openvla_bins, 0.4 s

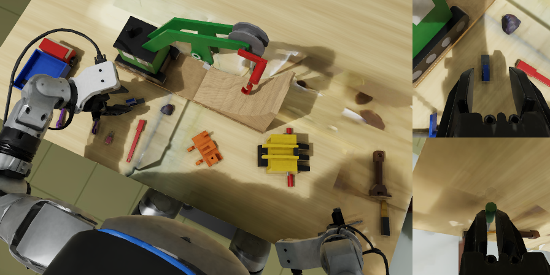R 260 187 650, 32 0 95, -25 -96 9, 10. L -173 -81 696, 66 -2 75, 29 93 -23, 38. Camera 712, 0 -21 -98

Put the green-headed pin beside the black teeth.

105 109 133 127 138 178 0 128 128 128 128 128 128 116
